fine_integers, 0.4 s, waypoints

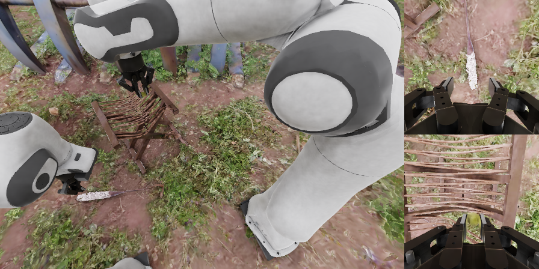R 523 17 376, -1 2 -100, 27 -96 -2, 18. L 332 303 234, 5 14 -99, -93 37 1, 54. Camera -1 -1 802, 51 -22 -83, -40 -92 0
52349,1654,37591,-30946,-4282,118,1787,33250,30280,23447,-16856,25012,1395,5357

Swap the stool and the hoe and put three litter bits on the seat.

52847,4850,37571,-31164,-4017,1,19,34233,31529,20415,-17585,24045,1852,5368
